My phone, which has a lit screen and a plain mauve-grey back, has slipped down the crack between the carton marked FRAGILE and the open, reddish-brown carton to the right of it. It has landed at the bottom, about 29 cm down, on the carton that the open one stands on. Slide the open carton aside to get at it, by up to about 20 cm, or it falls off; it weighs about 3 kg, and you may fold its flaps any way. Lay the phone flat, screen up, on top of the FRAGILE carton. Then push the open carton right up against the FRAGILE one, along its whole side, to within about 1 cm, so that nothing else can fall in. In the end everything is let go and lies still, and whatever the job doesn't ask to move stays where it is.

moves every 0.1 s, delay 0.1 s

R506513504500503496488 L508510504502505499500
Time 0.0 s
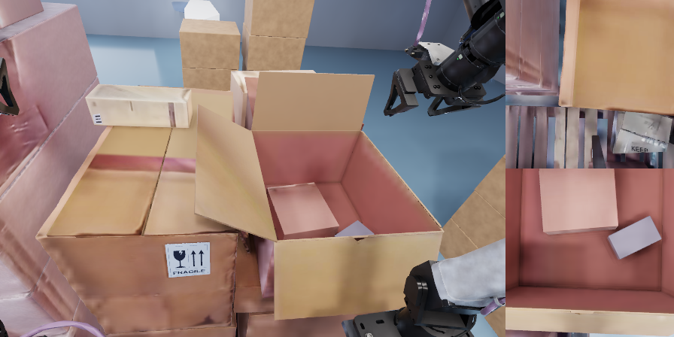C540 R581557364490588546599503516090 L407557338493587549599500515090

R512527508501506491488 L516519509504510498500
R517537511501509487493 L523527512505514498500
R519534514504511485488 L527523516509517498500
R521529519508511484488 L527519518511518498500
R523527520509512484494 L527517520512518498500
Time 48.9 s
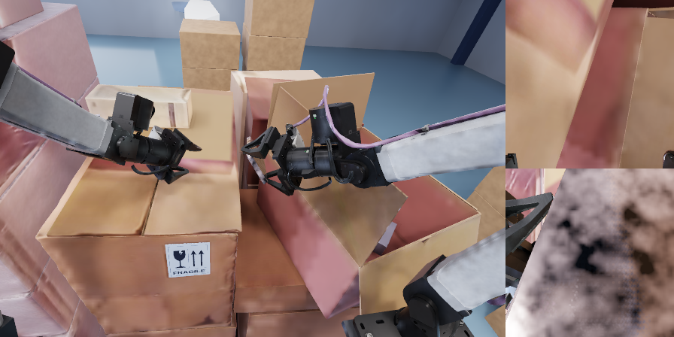C540 R510595365423547544555583507089 L473609385556560557548420536062

R516484504516490476460 L475516496490500531500
R518484505517491475490 L475520495489500531500
R519483506517491476490 L475523495489500531500
R520482506517491476490 L473527494487500531500
R520481507517492476490 L471526493487499531500
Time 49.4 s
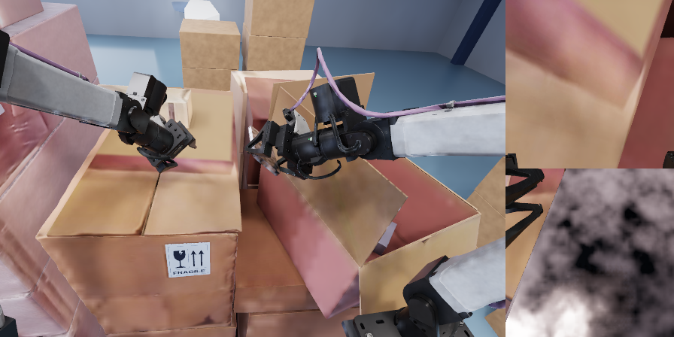C540 R514590365432559543572563528089 L467610389533577554570441540062

R520480506517492476490 L472523494488499531500
R520479507517492476490 L472520494488499531500
R520479506517491476490 L473520493488499531500
R520478506517491476490 L473520493488499532500
R520478505517491476490 L473520491488499532500
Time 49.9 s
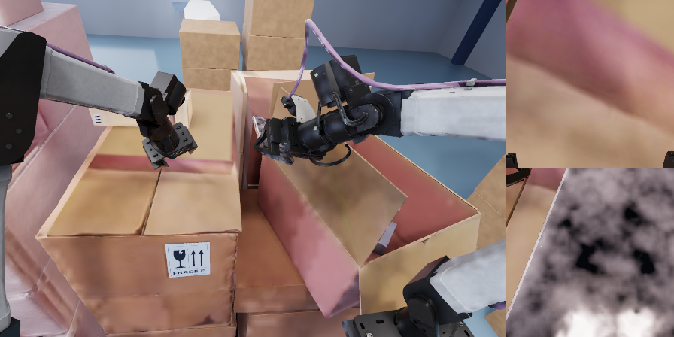C540 R520586368444568547582536545089 L461615392505588548584470545062

R520477506517491476490 L473527492489499526500
R519477505517492477490 L473531492491499520500
R514480503513493482490 L476528491492499514500
R510483501509496489490 L482526491494500510500
R507486501506498494490 L486524492495500507500
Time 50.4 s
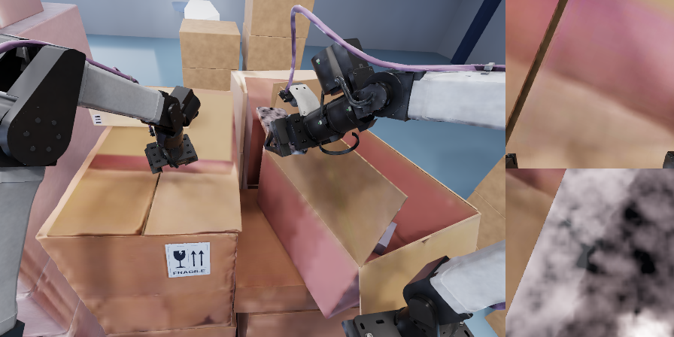C540 R525582370457573553582508557089 L457623392486589542589493546062

R505486501505499496490 L487525492495500505500
R503485501504499498490 L488524491495499505500
R502485501504500499490 L488523489495499504500
R502484501504500500490 L488520489495499504500
R501484501504500500490 L488518489494500504500
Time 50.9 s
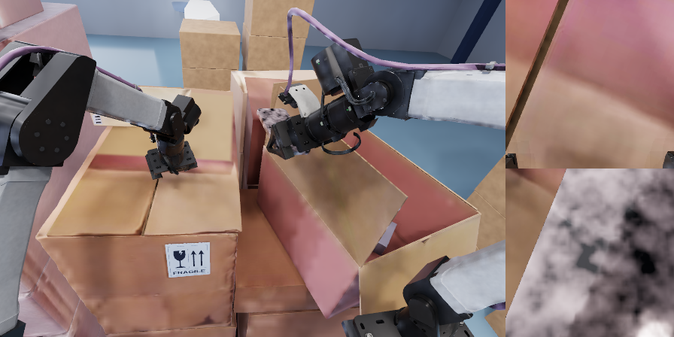C540 R526583369459574553581504558089 L457628392484590541589495545062

R501484501504500500490 L489519489494500504500
R501484501504500500490 L489520488493500504500
R501484501504500500490 L489520487493499504500
R501484501504500500490 L489518488494499504500
R501485501504500500490 L489515488494499503500
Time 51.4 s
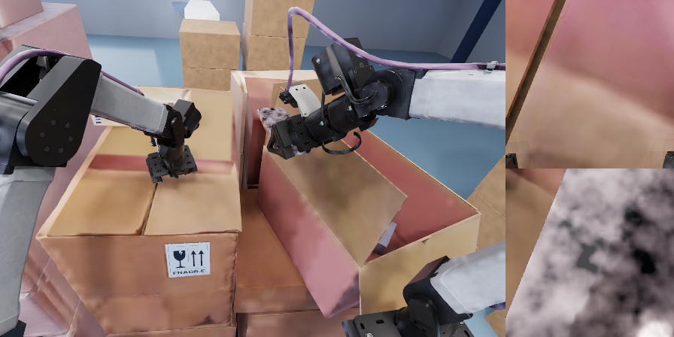C540 R527582369459574553581503558089 L456631391484590540589496545062

R501490501 L489513489495500503500
R501496501 L489512489495500503500
L489512489495499503500
L489511490495499503500
L490510490495499503500
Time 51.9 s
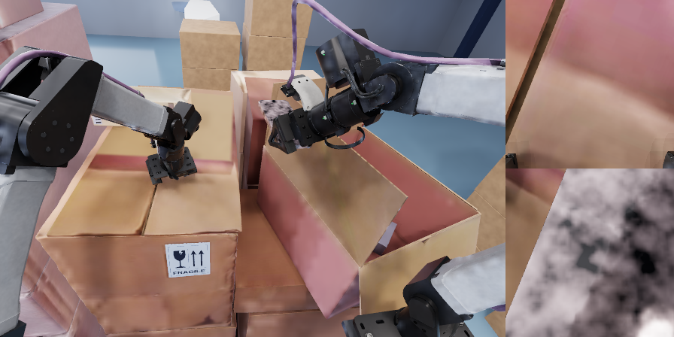C540 R527579370459572556581501558089 L456632391483590540589496545062

L490510490495499503500
L490510490495499503500
L490510490495499503500
L490510490495499503500
R500502500 L490510490495499503500
R500502500 L491510490495500503500
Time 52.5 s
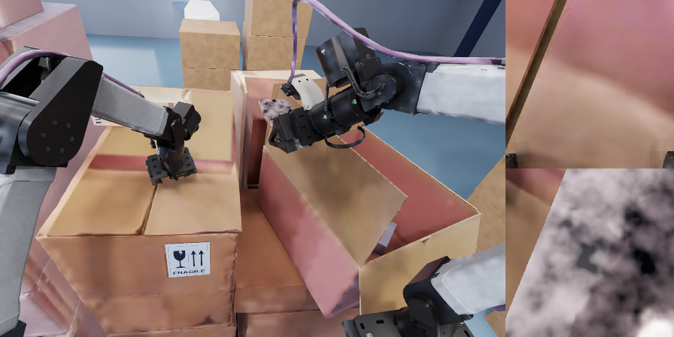C540 R527578370459572556581501558089 L456632391483591539589497546062

R500502500 L493506493497500503500
R500502500 L494506493497500502500
R500502500 L494506493497500502500
R500502500 L494506493497500502500
R500502500 L494506493497500502500
R500502500 L494506493497500502500
R500502500 L494506493497500502500
R500502500 L494506493497500502500
R500502500 L494506493497500502500
R500502500 L494506493497500502500
L494506493497499502500
L494506493497499502500
L494506493497499502500
L494506493497499502500
R495503500497501504490 L496491492498499498507
R490505499494502509490 L498476492498498493507
R486507499491503513490 L500462491499498489505
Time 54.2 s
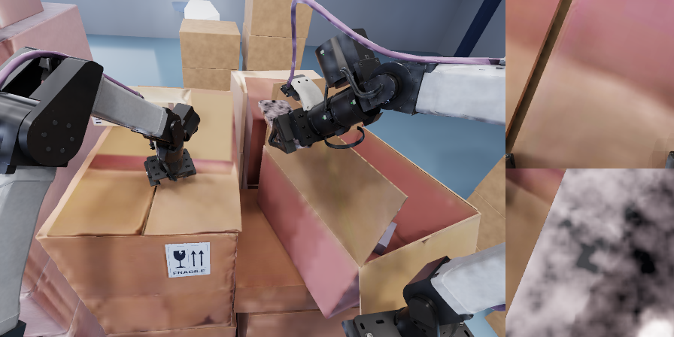C540 R527579370459572555582502558089 L455633390483591538589498545066

R481507498489504518490 L505457492502498481500
R477507498487504522490 L515453498506498475500
R475509497486505524490 L522456501509498471500
R473511497485505525490 L525462503509498469500
R473510497484505526490 L527466503509498468506
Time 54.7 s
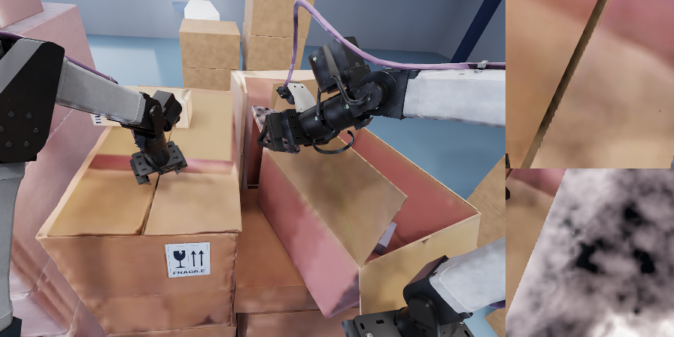C540 R520582369449571549582524552089 L453626384497594533585485550069

R472507498484505526490 L529464505511498468506
R472505498485504527490 L531460507512498467505
R472504498486504527490 L532457508514498467500
R472504498486504527490 L531456509514498467500
R472502498485504527490 L530456509514498467500
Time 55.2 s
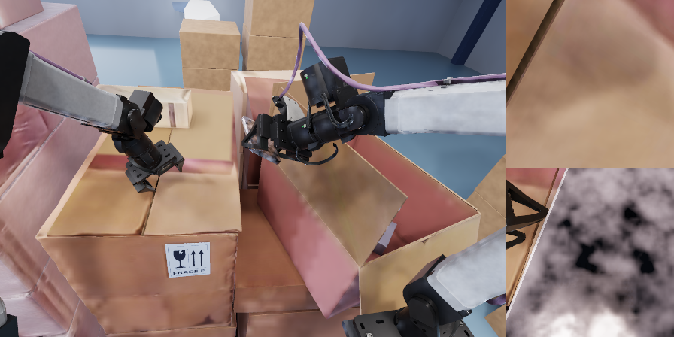C540 R512588368435564541576553538089 L457623380523591535573460556076

R472500499486504528490 L530455510514498467500
R473499498486504528490 L530453510515498467500
R472499497487504528490 L530452509515498467506
R471498496487503528490 L530450509515498466506
R470496496487503528490 L529448510516499466505
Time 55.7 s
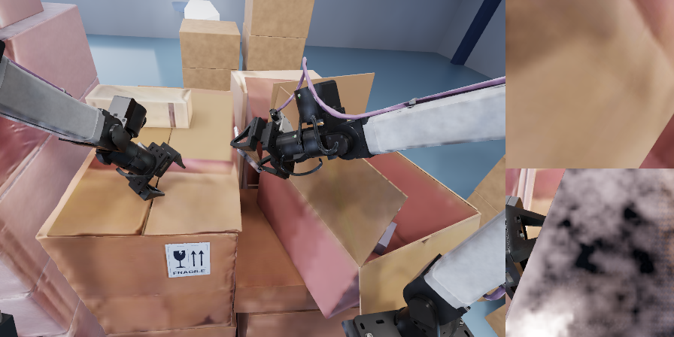C540 R504593369423551538561577519089 L462620377547578541551438559080

R471494497488503528490 L529447510516499467500
R472492497488503529490 L528445509517499467500
R473491496488503529490 L527443508517500467500
R481488496493501523490 L522446510517501474500
R483487496494501521490 L520445510517501476500
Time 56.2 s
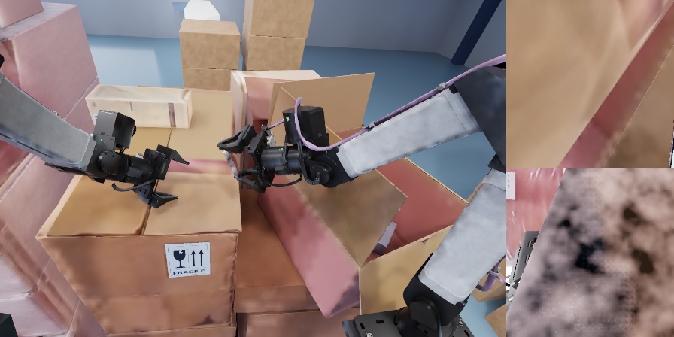C540 R494598368414536537539592499089 L468617374565559549524424560083

R484485497495501520490 L520446510517502477500
R484489496495501520490 L519449506516502478500
R490492495496500515490 L517453506515503483500
R493492496497501513490 L516457505514503485506
R493490497497501512490 L516459504513504485506
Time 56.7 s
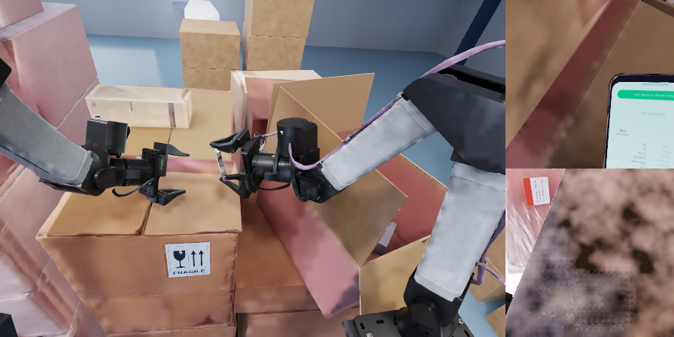C540 R489598368410524537522597490089 L470611375572542556505417556085

R492492497497501513490 L516463501512504485500
R491496496496501512490 L516465500512504485500
R493496497497502512490 L516468499511504485500
R496493498499502510490 L515470500510505488500
R498490498501501508490 L515470500510506491500
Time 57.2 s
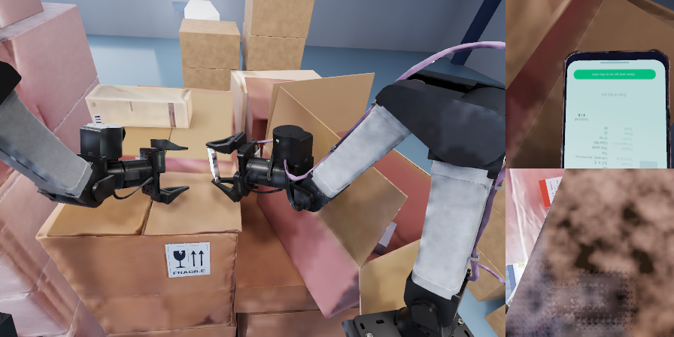C540 R485599368409517537512598483089 L471608375574531560492416553089

R501489499502501506490 L514470501511506494500
R501492498502500505490 L513473500510507495500
R502494497502500503490 L513476499509507496500
R502495497502500503490 L512477498508507496500
R502496497 L512477499508506496500
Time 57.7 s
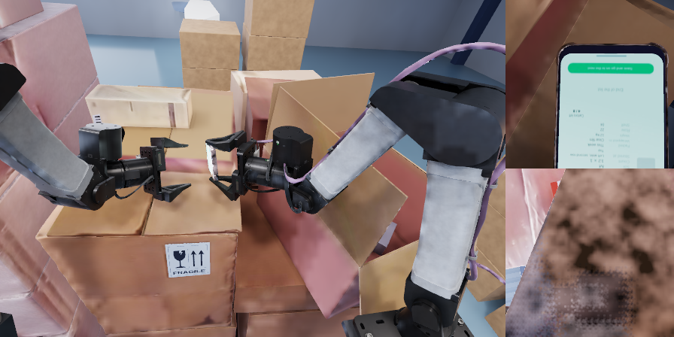C540 R484597368409514538508598483089 L472606375575528560489415552089

R502496497 L512477499508506496500
R502496497 L512477499509506496500
R501497497 L512478499509506497500
R501497497 L512478499509506497500
R501498497 L512479499508506497500
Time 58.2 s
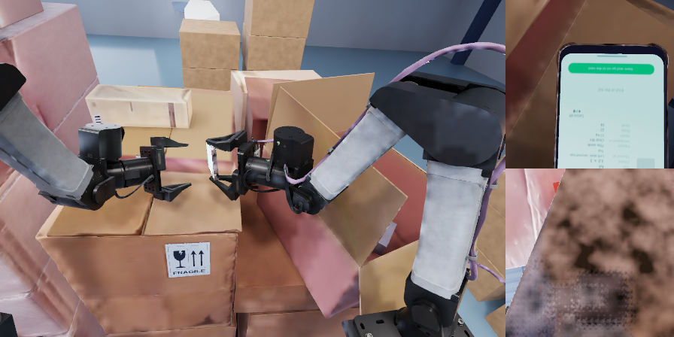C540 R485597368408513538507598483088 L472605376575527561489415552089

R501499497 L512479499508506497500
R501499497 L512479499508506497500
R501500497 L512479499508506497500
R501500498 L512479498508506497500
R501499498 L510480499508506497500
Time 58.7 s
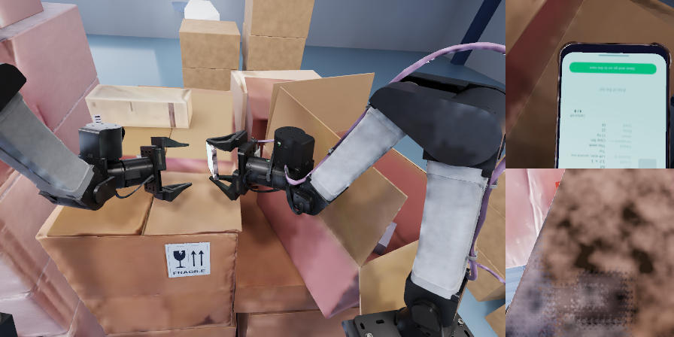C540 R485596368408512538506599484088 L473605375576526560489415551089

L506483500506504498500
R501500498 L504485501505503498500
L503486502505502498500
L503486502505502498500
L503487502505502499500
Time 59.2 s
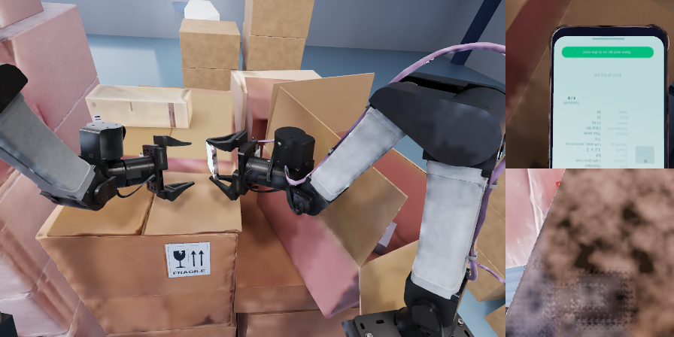C540 R485596368408512538506599484088 L474603375578524558489414549089

L503488502504502499500
L503488502504502499500
L503488502504502499500
L503488502504502499500
L503488502504502499500
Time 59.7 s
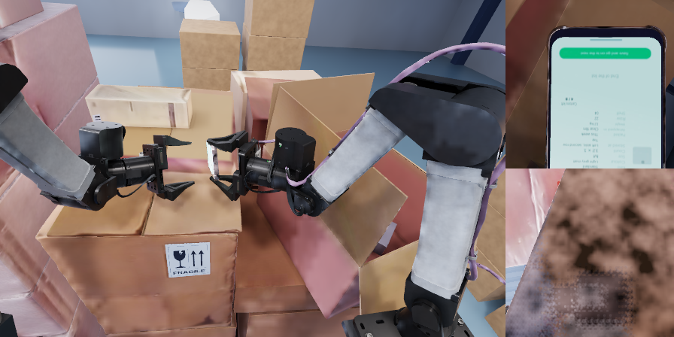C540 R485596367408511538505599484088 L474603375578524558489414549089

L503488502504502499500
L502488502504501499500
L502489502504501499500
L501491501503500499500
L501492501
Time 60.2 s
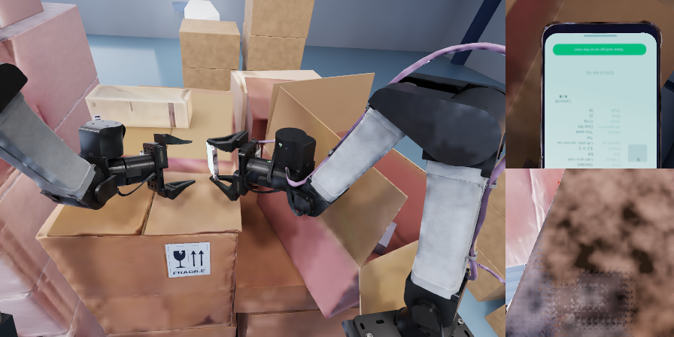C540 R485596367408511538505599485088 L474602375579522558489413548089

L501493501
L501493501
L501494501
L507494505
L511494508
L513495511502501499500
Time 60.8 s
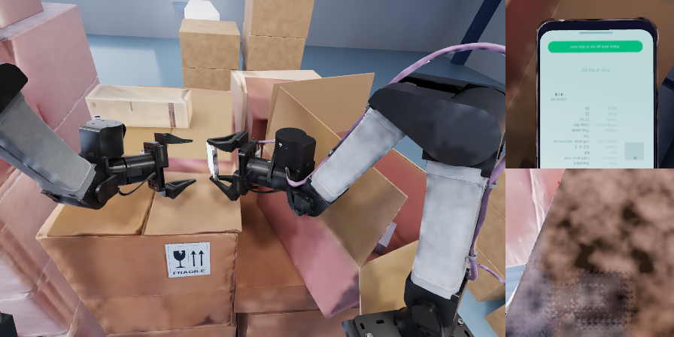C540 R485596367408511538505599485088 L475601375579521557489412547089

L508499509
L504504508
L504505507
L506504509
L506504510
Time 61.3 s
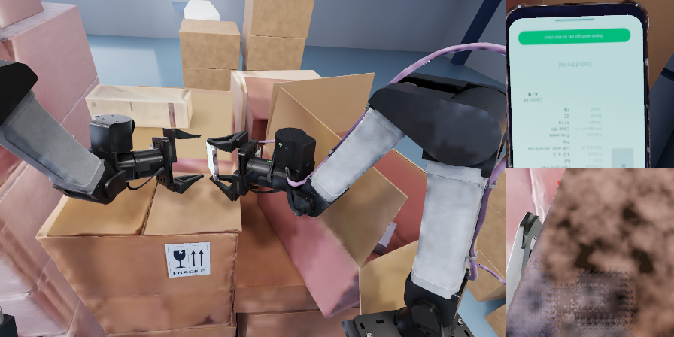C540 R485596367408511538505599485088 L480599377581519556490412546089

L506504509498498500500
L505505508498497500500
L502506507498497501500
L500507505498497501500
L498507504498497501500
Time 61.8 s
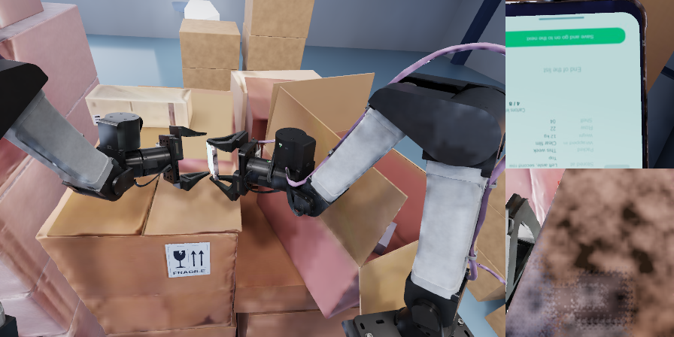C540 R485596367408511538505599485088 L482599379581519556489411545089

L498507504498497501500
L498507503497498501500
L498507503497498501500
L498507503497498501500
L498507503498498501500
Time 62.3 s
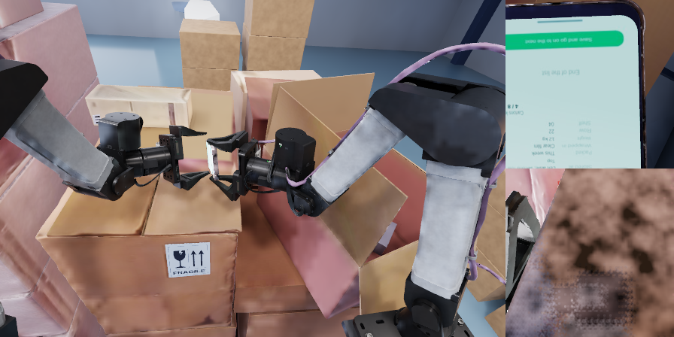C540 R485596367408511538505599485088 L482599379581519556489411545089

L498507503498498501500
L498507503498498501500
L498507503498498501500
L498507503498498501500
L498507503498498501500
L498506502
L498505502
L499503501
L499502501
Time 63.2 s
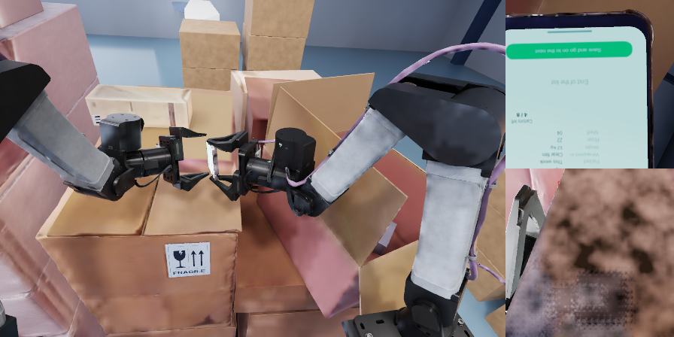C540 R485596367408511538505599485088 L482600380580520557489412546089

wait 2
L501504501
L502506501
L502505500
L502502500
L502498500
L501498500
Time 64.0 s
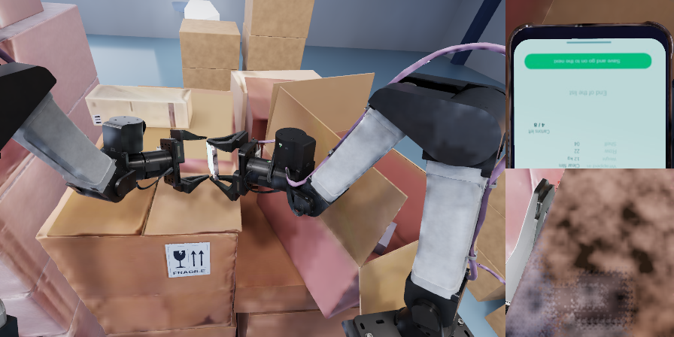C540 R485596367408511538505599485088 L482602380580522557490413548089

L501498500
L501498500
L501498500
L501498500
L501498500
L501498500
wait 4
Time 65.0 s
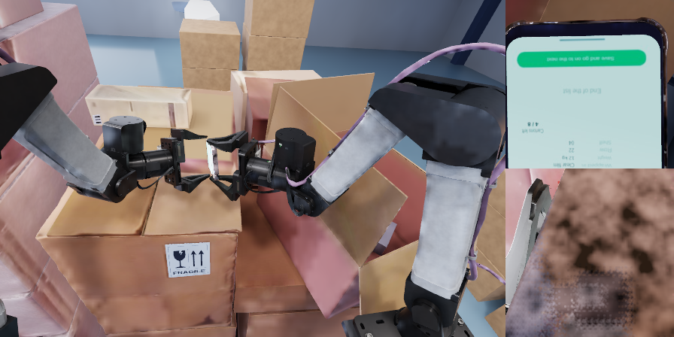C540 R485596367408511538505599485088 L483602380580521557489412546089

hold
L502501501
L504502503
L505501503
L506500505
L506499506
L504499506
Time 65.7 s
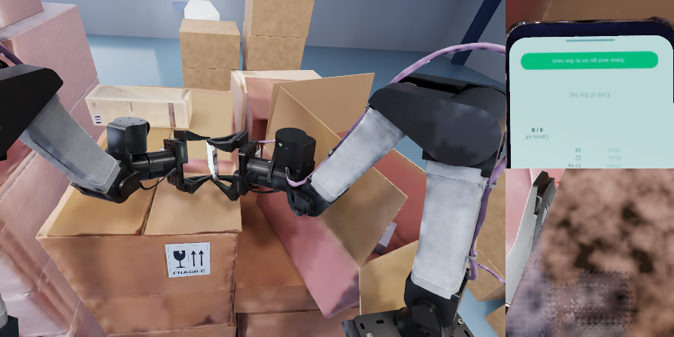C540 R485596367408511538505599485088 L484603381580521557490412547089

L504500506
L505500506
L504499505
L503499503
L501499502
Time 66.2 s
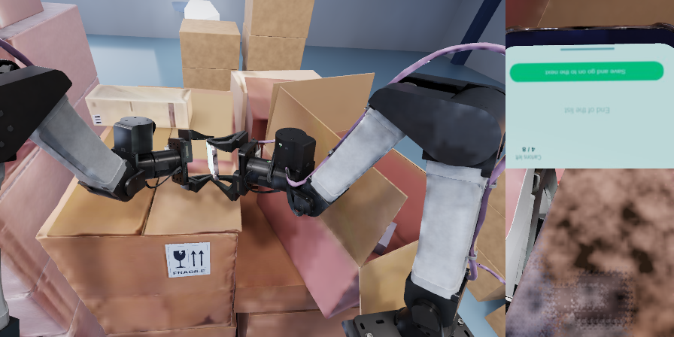C540 R485596367408511538505599485088 L486603382580521557490412547089

L500499503
L500498502
L500498502
L500498502
L500499502
L500499502
L500498502
L500498502
L500498502
L500499502
L500499502
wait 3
L500500500499499500473
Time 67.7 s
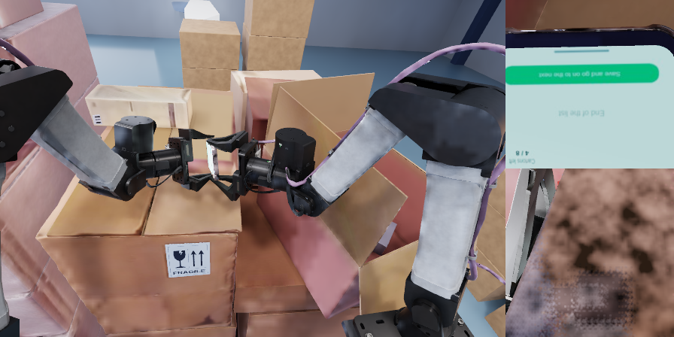C540 R485596367408511538505599484088 L486603383580521557490412546089

L500500500499499500473
L500500500500500500485
L500499500500500500488
L500499499500500500488
L500499500500500500488
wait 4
R500501500499500500514
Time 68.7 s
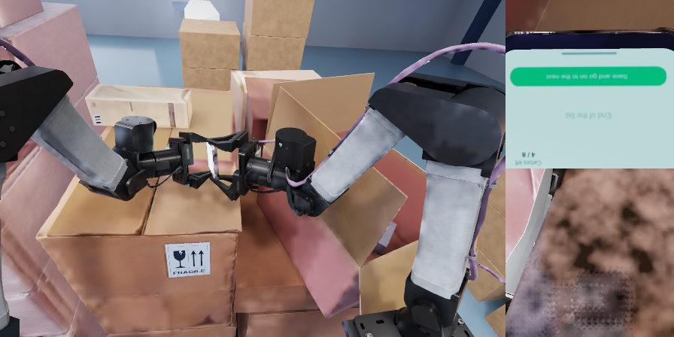C540 R485596367408511539505599485088 L486603383580521557489412547074

hold
hold
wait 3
R501501500492500498500
R502501501484500496500
R504500501479500494500 L500496500
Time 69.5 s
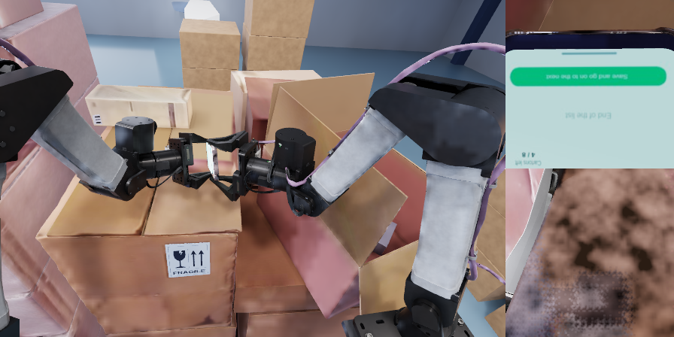C540 R485597367408512538506598482089 L486604383579522557490413548074

R506498501476500493500 L501492501504501499490
R512500498477499493500 L501490501504501499490
R518500497479500494500 L501489501505501499490
R527499496484500495500 L501488501505501499490
R533498494487500496500 L501487502506501499490
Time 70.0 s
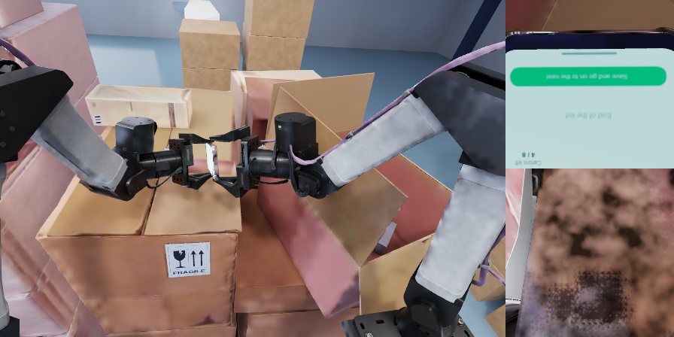C540 R488594367409525534511591460089 L486604383579523557489413549074

R540497492491499497500 L501486502506501499490
R545496491493499498500 L502485502507501499490
R539499491498497494500 L488483500506501502490
R532501491502494490500 L474481499505501506490
R522503491507491485500 L472483498502501513490
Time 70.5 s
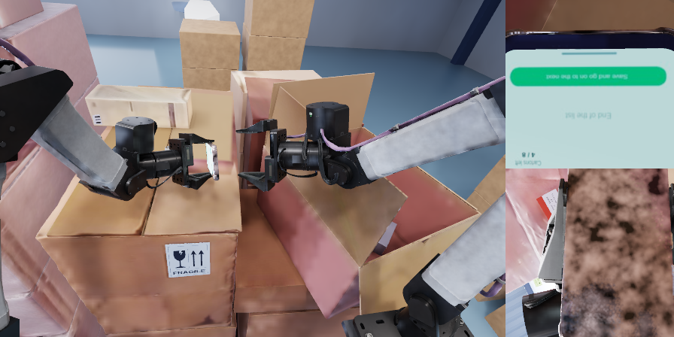C540 R502589367410528535511589455089 L485604383579523557490413549074

R518505492510490481500 L474483498501501518490
R514503495514489480500 L484489498499503522490
R514500496516489479500 L488497499497503524490
R516500497516489479500 L486505499495502526490
R517500498516490478500 L484509497494501527490
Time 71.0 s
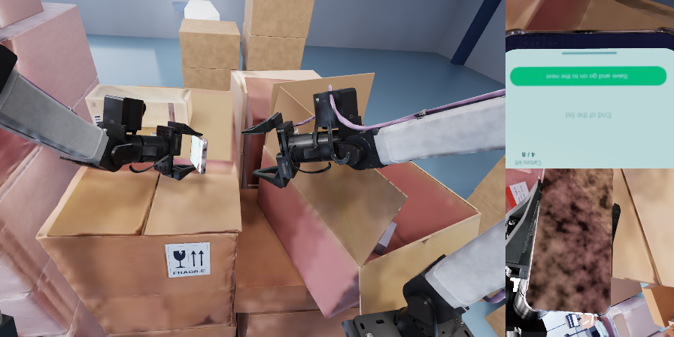C540 R506588365414540530532590472089 L477602385571541557509414551074

R518500499517491478490 L483508497494501528490
R519500500517491477490 L483505497495501528490
R520500500517491477485 L483503498495501527490
R520499501518492477490 L482504498495501527490
R521498501518492477484 L481507498494501527490
